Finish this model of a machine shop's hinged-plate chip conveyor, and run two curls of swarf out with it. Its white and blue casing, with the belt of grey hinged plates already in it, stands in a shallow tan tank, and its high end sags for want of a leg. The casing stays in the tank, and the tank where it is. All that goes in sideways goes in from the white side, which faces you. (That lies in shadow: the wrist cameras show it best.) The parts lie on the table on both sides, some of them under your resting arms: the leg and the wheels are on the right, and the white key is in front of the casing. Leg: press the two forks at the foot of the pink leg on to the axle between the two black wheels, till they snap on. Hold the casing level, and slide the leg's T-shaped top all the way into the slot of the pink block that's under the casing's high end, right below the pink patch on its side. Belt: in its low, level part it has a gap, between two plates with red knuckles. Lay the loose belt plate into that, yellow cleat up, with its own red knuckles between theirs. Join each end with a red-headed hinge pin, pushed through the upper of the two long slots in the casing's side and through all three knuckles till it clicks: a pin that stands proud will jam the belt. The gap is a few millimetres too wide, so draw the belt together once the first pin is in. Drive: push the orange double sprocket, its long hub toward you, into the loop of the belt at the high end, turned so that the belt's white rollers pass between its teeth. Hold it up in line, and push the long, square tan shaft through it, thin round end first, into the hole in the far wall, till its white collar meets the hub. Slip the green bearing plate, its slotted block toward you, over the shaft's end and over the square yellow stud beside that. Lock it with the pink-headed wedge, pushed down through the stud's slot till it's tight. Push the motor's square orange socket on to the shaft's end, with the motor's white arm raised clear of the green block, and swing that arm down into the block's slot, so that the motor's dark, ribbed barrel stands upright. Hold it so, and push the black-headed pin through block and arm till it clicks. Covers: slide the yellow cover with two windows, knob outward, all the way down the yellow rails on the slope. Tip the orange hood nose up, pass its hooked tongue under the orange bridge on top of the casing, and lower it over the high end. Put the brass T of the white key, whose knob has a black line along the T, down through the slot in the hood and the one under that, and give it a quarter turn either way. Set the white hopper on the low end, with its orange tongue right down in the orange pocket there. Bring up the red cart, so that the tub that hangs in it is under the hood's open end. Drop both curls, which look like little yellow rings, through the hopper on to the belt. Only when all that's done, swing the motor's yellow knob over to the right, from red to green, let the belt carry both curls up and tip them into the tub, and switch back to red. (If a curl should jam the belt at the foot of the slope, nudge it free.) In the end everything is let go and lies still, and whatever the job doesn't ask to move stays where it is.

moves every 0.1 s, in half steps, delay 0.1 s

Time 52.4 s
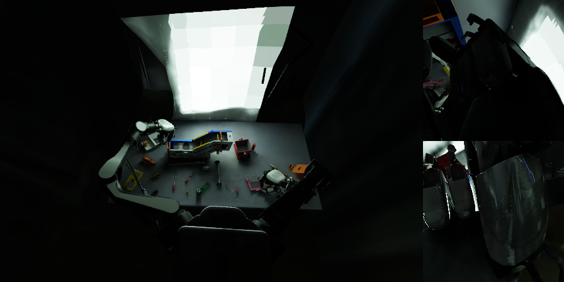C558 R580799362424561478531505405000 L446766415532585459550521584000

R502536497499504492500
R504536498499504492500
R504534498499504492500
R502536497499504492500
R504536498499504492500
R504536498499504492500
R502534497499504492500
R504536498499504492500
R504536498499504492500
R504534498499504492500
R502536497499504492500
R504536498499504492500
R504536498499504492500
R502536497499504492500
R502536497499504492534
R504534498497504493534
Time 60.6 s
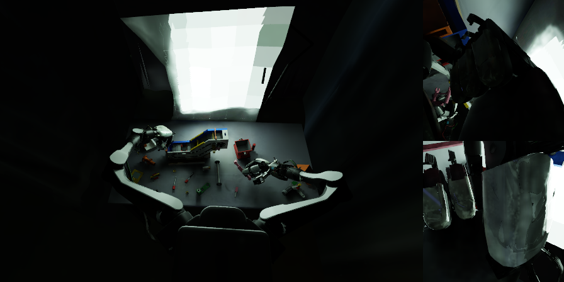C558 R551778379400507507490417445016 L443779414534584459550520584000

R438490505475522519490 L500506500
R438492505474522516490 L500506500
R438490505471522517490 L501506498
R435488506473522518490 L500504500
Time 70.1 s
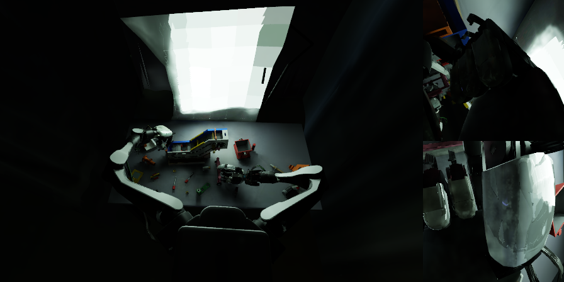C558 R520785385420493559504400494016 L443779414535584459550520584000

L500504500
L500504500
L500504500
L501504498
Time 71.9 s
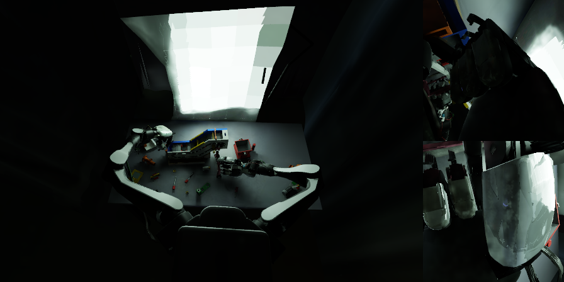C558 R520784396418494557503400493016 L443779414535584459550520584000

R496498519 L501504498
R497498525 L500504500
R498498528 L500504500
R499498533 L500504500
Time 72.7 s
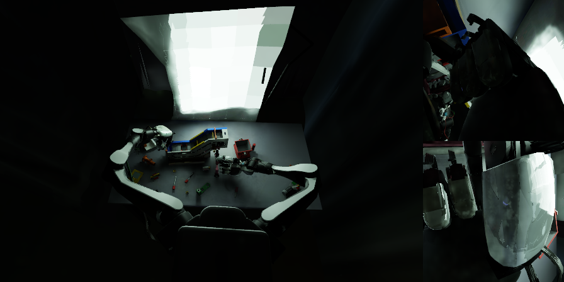C558 R518784398417494555504400494016 L443779414535585459550520584000

R508496523500508500490 L501504498
R508496523502506501490 L501504498
R508496523500506503490 L501504498
R510498521502508501490 L501504498
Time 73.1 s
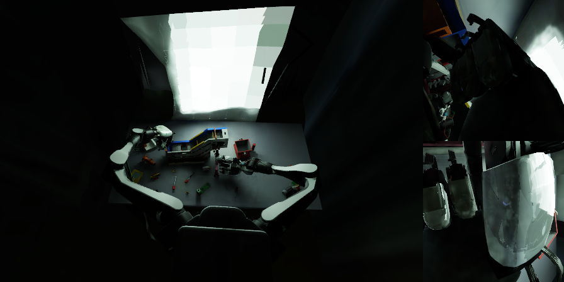C558 R518784398417494555503400494016 L443779414535584459550520584000

R510496521502508501490 L501504498
R509498519499506502490 L501504498
R511498520 L501504498
R511498520500506500490 L501504498
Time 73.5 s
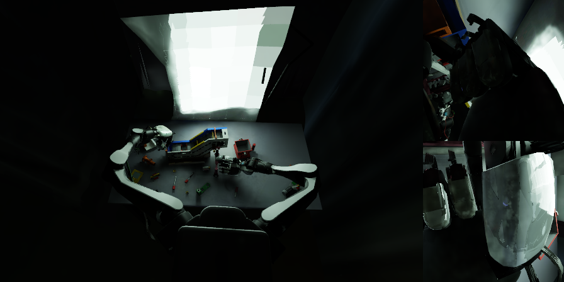C558 R517784398417493555504400494016 L443779414535584459550520584000

R509498519500506500490 L501504498
R509496519502506501490 L501504498
R509496519502506501490 L501504498
R511498520500506500490 L501504498
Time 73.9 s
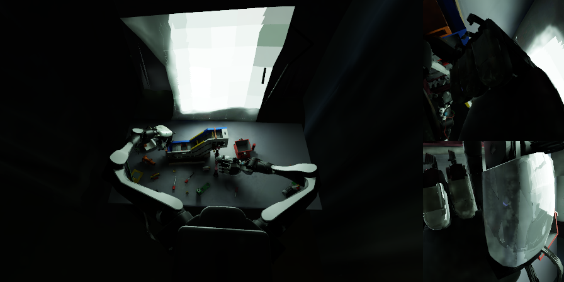C558 R517784398417493555504400494016 L443779414535584459550520584000

R510498517500506500490 L501504498
R510496517500506500490 L501504498
R509496519502506501490 L501504498
R513496524502504501490 L501504498
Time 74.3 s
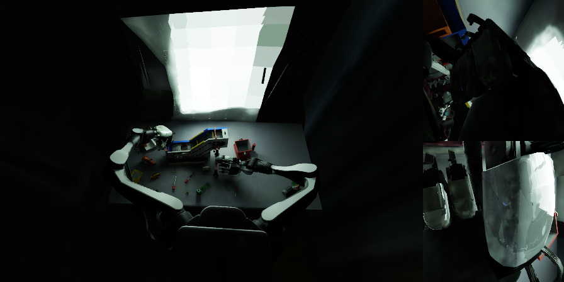C558 R517784398417493555504400494016 L443779414535584459550520584000

R515496530501502498490 L501504498
R516496536501500498490 L501504498
R519494540503502500490 L501504498
R513498524 L501504498
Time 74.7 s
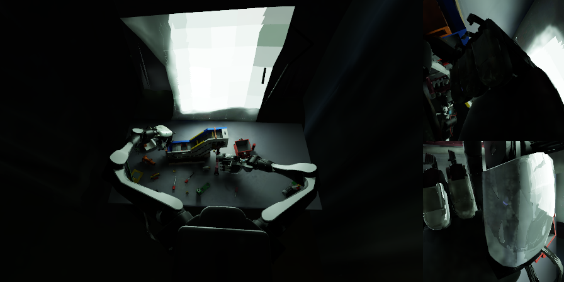C558 R520784403417494555503400494016 L443779414535584459550520584000

R502496511503496500490 L501504498
R499496509501492498490 L501504498
R498496510 L501504498
R498496513 L501504498
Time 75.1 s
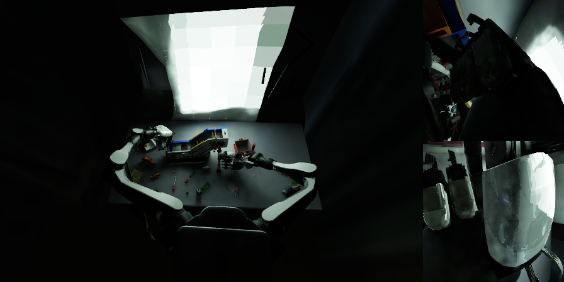C558 R521784405415496553501400494016 L443779414535584459550520584000

R499496512502494501490 L501504498
R499496509 L501504498
R499496509 L501504498
R497496505 L501504498
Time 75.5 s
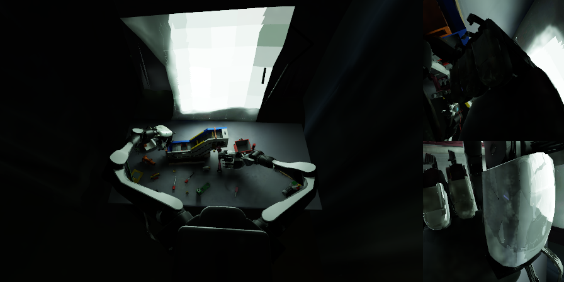C558 R521785406413496550501400494016 L443779414535584459550520584000

R498494506 L501504498
R498494506 L501504498
R498494506 L503504500
R498494506 L501504498
R498496506 L501504498
R498496506 L501504498
R499496504 L501504498
R499496504 L501504498
R499496504 L501504498
R499496504 L501504498
R499496504 L501504498
R499496504 L501504498
R499496504 L501504498
R499496504 L501504498
R499496504 L501504498
R495496504502496504490 L501504498
R493494503501490506490 L501504498
R491494503501488506490 L501504498
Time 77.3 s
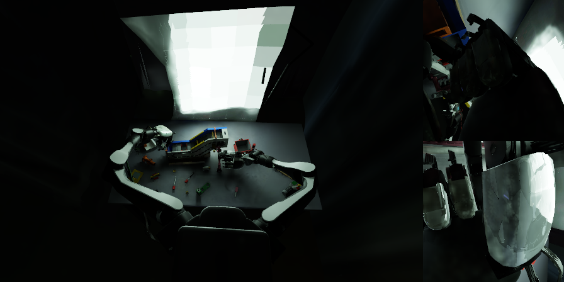C558 R521784406412495547503400494016 L443779414535585459550520584000

R489496502501488506490 L501504498
R488496504501490506490 L501504498
R489498505499494504490 L501504498
R491498506 L501504498
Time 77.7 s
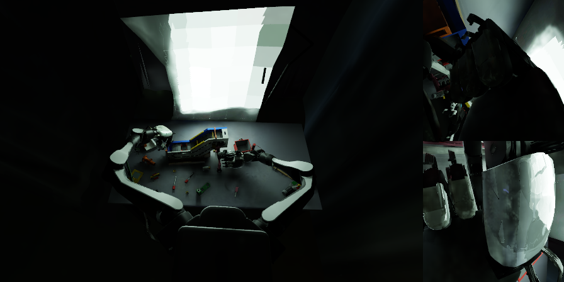C558 R520784406409492540506400495016 L443779414535585459550520584000

R493498507 L501504498
R498498503 L501504498
R499496502 L501504498
R499496502 L501504498
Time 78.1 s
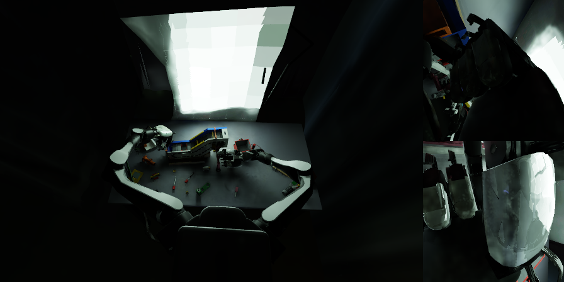C558 R519785407409492541507400495016 L443779414535585459550520584000

R498494503 L501504498
R498496503 L501504498
L501504498
L501504498
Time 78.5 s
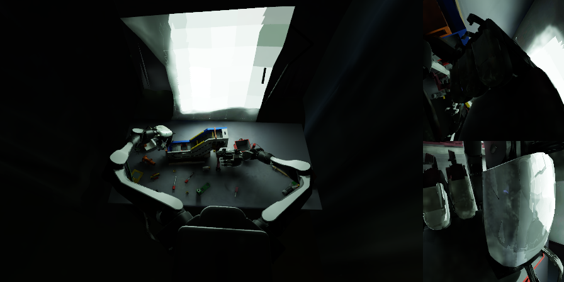C558 R519785408409492541507400495016 L443779414535585459550520584000

R500496497 L501504498
R500496497 L501504498
R500496497 L501504498
L501504498
L501504498
L501504498
L501504498
L501504498
L501504498
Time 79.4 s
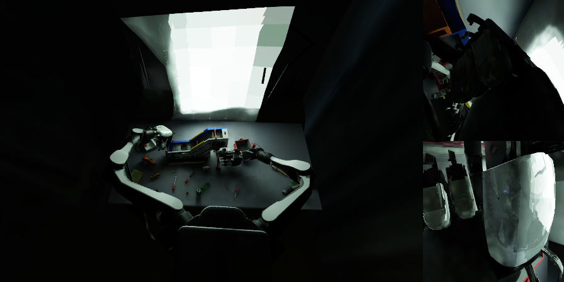C558 R519784408409492541507400495016 L443779414535585459550520584000

L501504498
L501504498
L501504498
R501500508502498501490 L501504498
R501500513503496502490 L501504498
R498500513 L501504498
R496500509 L501504498
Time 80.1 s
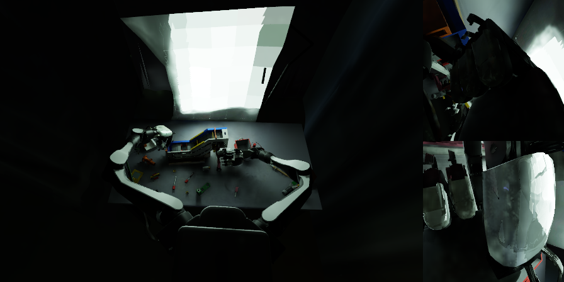C558 R519784408407491537507400494016 L443779414535585459550520584000

R496500509 L501504498
R496500509 L501504498
R496500509 L501504498
R496500509 L501504498
R495500507 L501504498
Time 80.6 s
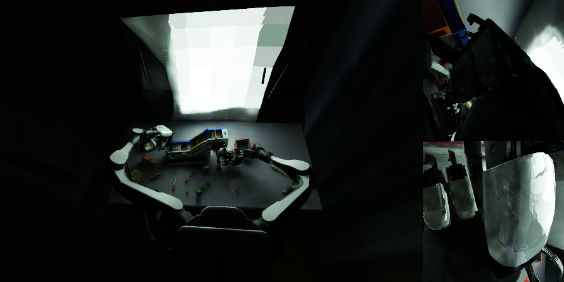C558 R519784409408491537507400494016 L443779414535585459550520584000

R497500505 L501504498
R498500503 L501504498
L501504498
L501504498
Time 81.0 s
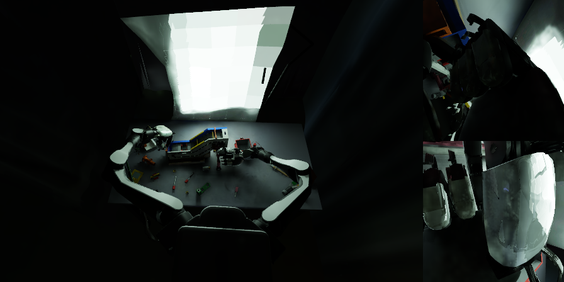C558 R519784409408490538508400494016 L443779414535585459550520584000

L501504498
L501504498
L501504498
R498500499500500500523 L501504498
R498500499500500500523 L501504498
R498500499500500500515 L501504498
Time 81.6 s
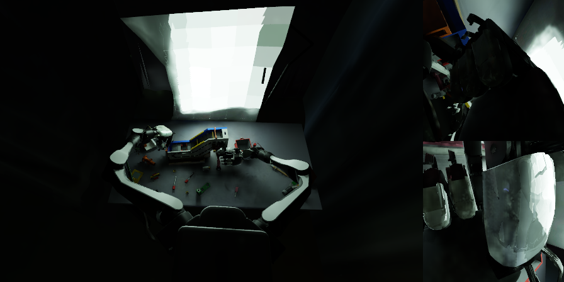C558 R519784410409489539509401493022 L443779414535585459550520584000

R499504494500498497510 L501504498
R500506493500498497507 L501504498
R501506491498496499505 L501504498
R503506492498498499505 L501504498
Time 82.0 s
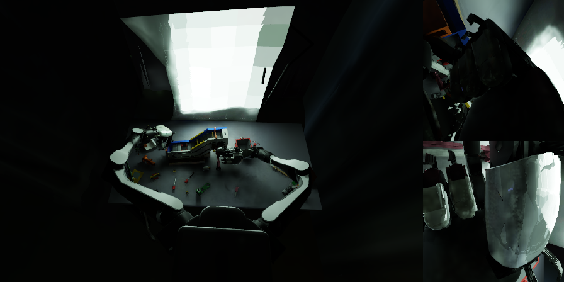C558 R519783411409489540509401492028 L443779414535585459550520584000

R502508494497498498505 L501504498
R502508494 L501504498
R500506493 L501504498
R516514470 L501504498
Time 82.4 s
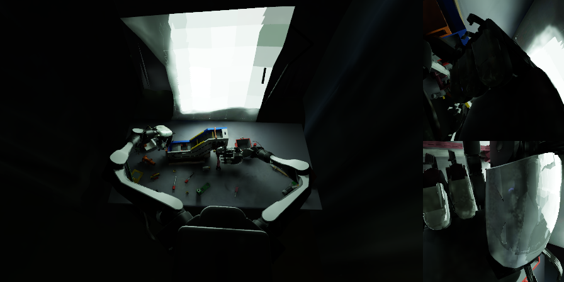C558 R519783411409489540509401493029 L443779414535585459550520584000

R535524449499498502500 L501504498
R534522458 L501504498
R543490452491504506500 L501504498
R550448442489508516500 L501504498
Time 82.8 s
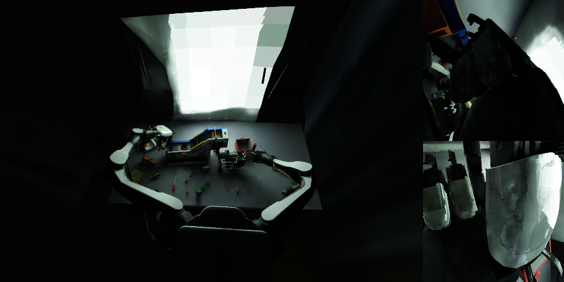C558 R523783404410485541513401494029 L443779414535585459550520584000

R551434438492520514495 L501504498
R547434443494530508494 L501504498
R522456444503532507493 L502504497
R503480443510532507495 L502504497
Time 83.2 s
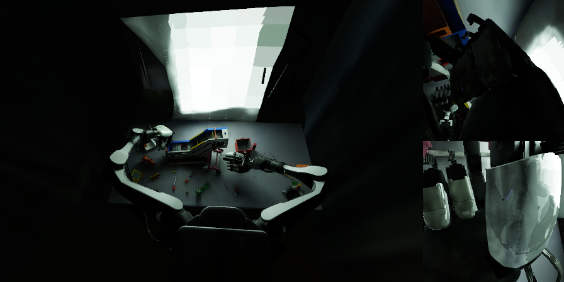C558 R530771396421478557522403493028 L443779415535585460550520584000

R487506445510532502492 L501504498
R476520444509530501494 L501504498
R469532454501530491492 L502504497
R459538461495528487495 L502504497
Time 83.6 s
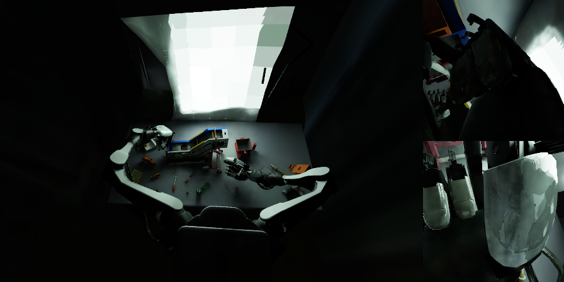C558 R529773389437473573518404480019 L443779415535585460550520584000

R453534472487524484494 L502504497
R453532480485520480495 L502504497
R456520489485518480495 L501504498
R459516496483516479500 L502504497
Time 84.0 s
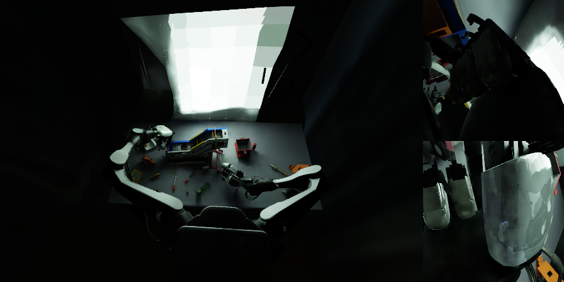C558 R524780387450491586499401489011 L443779415535585460550520584000

R466516500483512479500 L502504497
R471518504483510479500 L501504498
R479518505487508484494 L501504498
R486516510494504488494 L501504498
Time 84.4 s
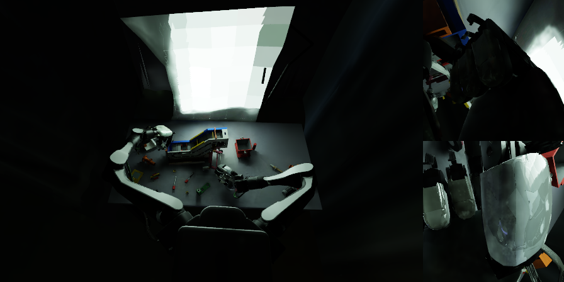C558 R521785387458510590484401503004 L443779415535585460550520584000

R490516508496502492500 L502504497
R495518507496502492500 L501504496
R495518504496502492500 L502504497
R496518502495502494500 L502504497
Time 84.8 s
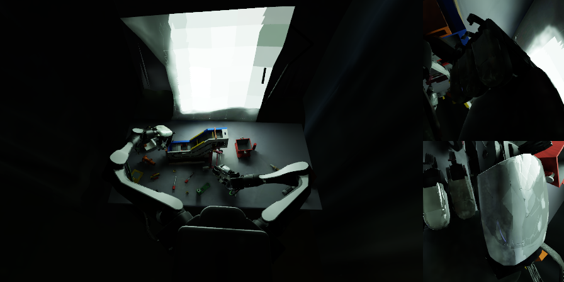C558 R521787388461515591478403506000 L443779415535585460550520584000

R496518502495500494500 L502504497
R496512502 L501504498
R496506502 L501504498
R496504499 L502504497
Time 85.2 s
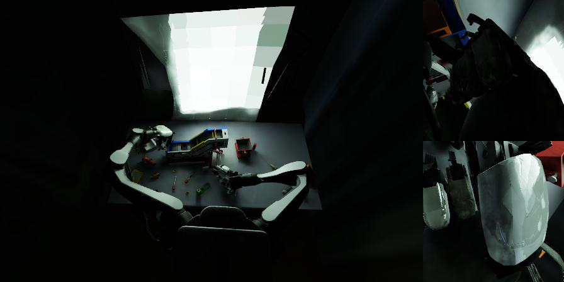C558 R521789389463518591475404509000 L443779415535585460550520584000

R497504498 L502504497
R498504499 L502504497
L500504497
L501504498
L502504497
L501504498
L502504497
L502504497
L502504497
L502504497
L502504497
R499500509 L501504498
R498500520 L501504498
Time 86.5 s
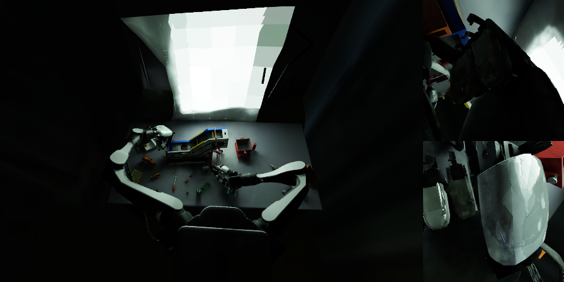C558 R520790389462518591475404509000 L443779415535585460550520584000

R498500528498502499500 L502504497
R497498532 L502504497
R497496532 L501504498
R495496531 L502504497
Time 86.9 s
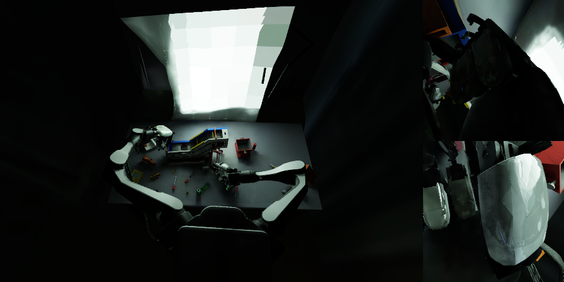C558 R520790394462520591474404510000 L443779415535585460550520584000

R497498529 L502504497
R497498529 L501504498
R497498529 L502504497
R497496529 L502504497
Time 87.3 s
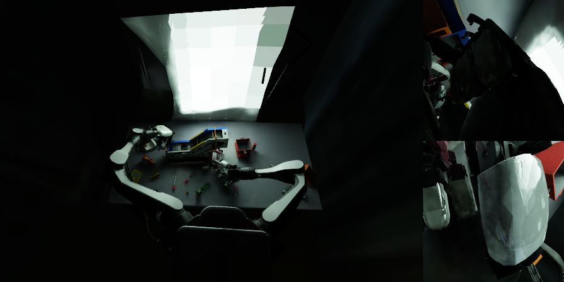C558 R520791399462520591474404510000 L443779415535585460550520584000

R497496529 L502504497
R497496525 L501504498
R497498522 L502504497
R497498518 L502504497
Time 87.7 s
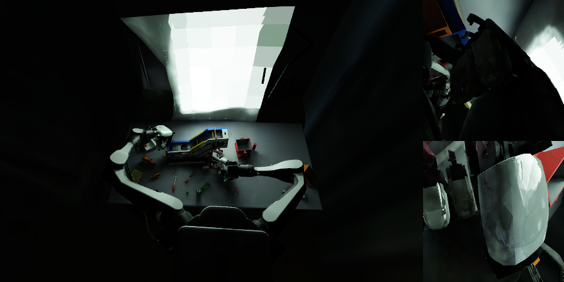C558 R519791403463519591474404510000 L443779415535585460550520584000

R497498518 L501504498
R497498518 L501504498
R497498515 L502504497
R499498509 L502504497
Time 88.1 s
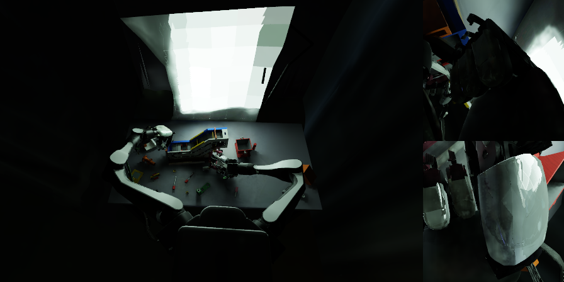C558 R519790406463519591474404510000 L443779415535585460550520584000

R499498504 L501504498
L502504497
L502504497
L502504497
L500504497
L501504498
L502504497
L502504497
L502504497
L502504497
L502504497
L501504498
R506492475 L502504497
R512484452 L502504497
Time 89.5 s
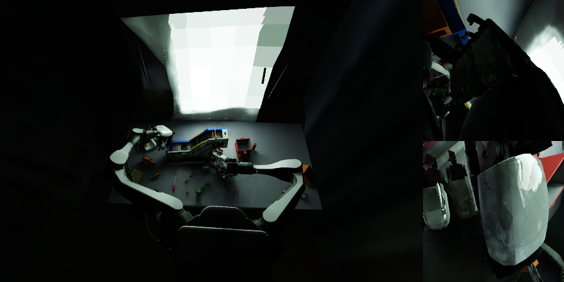C558 R519790406463518591475404509000 L443779415535585460550520584000

R510472441498492489514 L502504497
R508466442496484478510 L502504497
R500466466498482472514 L502504497
R491470481499482473512 L502504497
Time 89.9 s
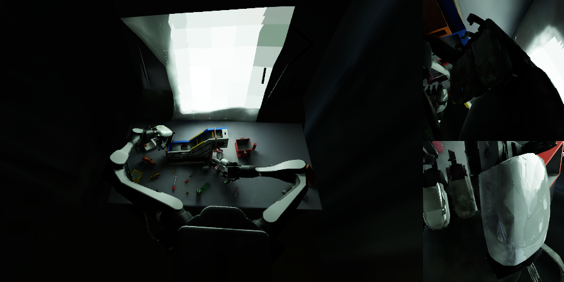C558 R521785396458526587461408509005 L443779415535585460550520584000

R482482490499480473516 L502504497
R479488492499478473513 L501504498
R473498493497480473517 L501504498
R470504498497480473514 L502504497
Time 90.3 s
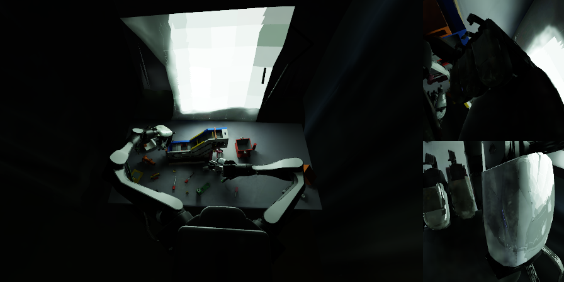C558 R518783394452536580443418503017 L443779415535585460550520584000

R467510502499484480518 L502504497
R471512504501490488514 L502504497
R474514502499492492511 L502504497
R482512502499494492508 L501504498
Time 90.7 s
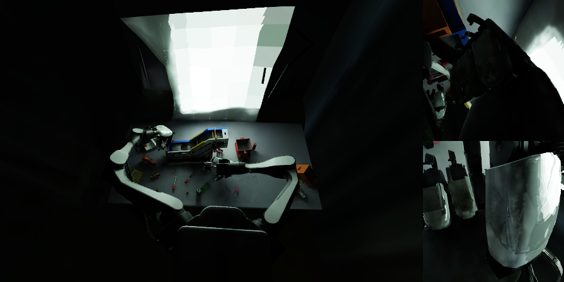C558 R513785395450542576434424498028 L443779415535585460550520584000

R484510501500494493506 L502504497
R484510501499494494505 L502504497
R486512500499494494505 L502504497
R490510500499496494505 L502504497
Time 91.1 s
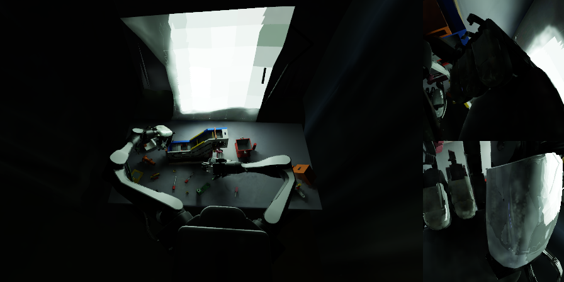C558 R511787396449544574431427496030 L443779415535585460550520584000

R494506498 L501504498
R497504498 L502504497
L502504497
L502504497
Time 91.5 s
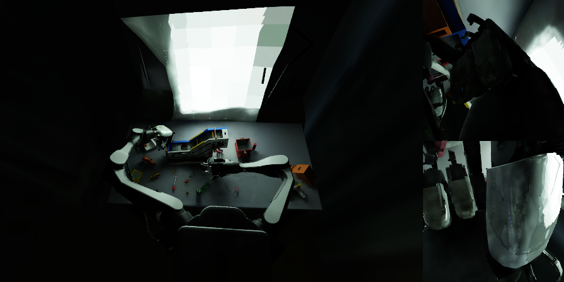C558 R510787396449545573431428495030 L443779415535585460550520584000

L502504497
L502504497
L502504497
L501504498
L502504497
L502504497
L502504497
L502504497
L502504497
R493506510500502497500 L501504498
R490510518501504496500 L502504497
R486510520501502496500 L502504497
R490508510 L502504497
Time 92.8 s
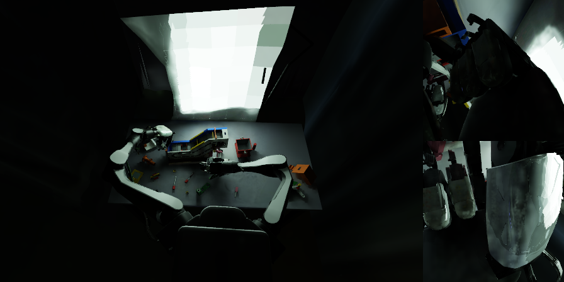C558 R509789398451546574429430496030 L443779415535585460550520584000

R491506509500502497500 L502504497
R493506510501502496500 L502504497
R491508513 L501504498
R491508513501502496500 L502504497
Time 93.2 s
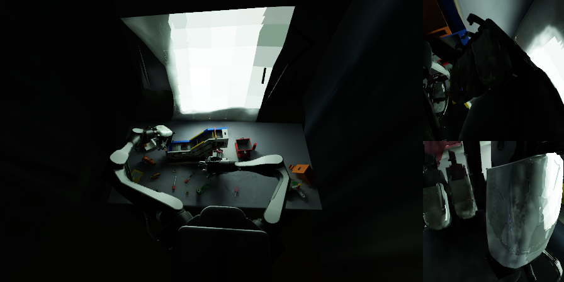C558 R508790400453547574427432497030 L443779415535585460550520584000

R491508513 L502504497
R493504507 L501504498
R496502502500500500468 L502504497
R499500502500500500468 L502504497
